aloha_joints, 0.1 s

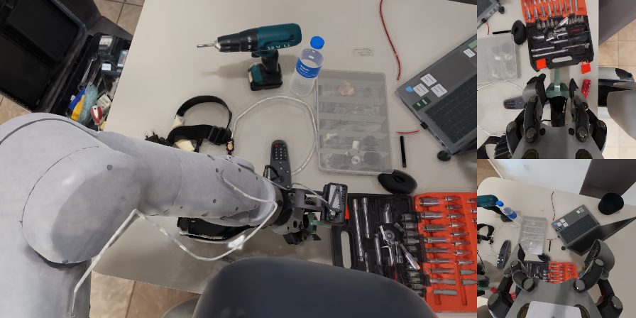R joints -32 -37 77 -100 -29 5 81, 557 -356 375, 78 19 -59, 24 -97 1, 121. L joints 127 93 -118 -115 -24 -12 21, 313 -82 168, 4 -70 -71, -100 -6 1, 41. Camera 170 44 953, 30 6 -95, 20 -98 0
[2.223, 1.622, -2.065, -2.007, -0.425, -0.201, 0.368, 0.34, -0.552, -0.645, 1.352, -1.750, -0.504, 0.089, 1.409, 1.00]

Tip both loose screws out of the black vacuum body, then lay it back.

[2.097, 1.480, -1.988, -2.121, -0.331, -0.262, 0.427, 0.28, -0.552, -0.645, 1.352, -1.750, -0.504, 0.089, 1.409, 1.00]
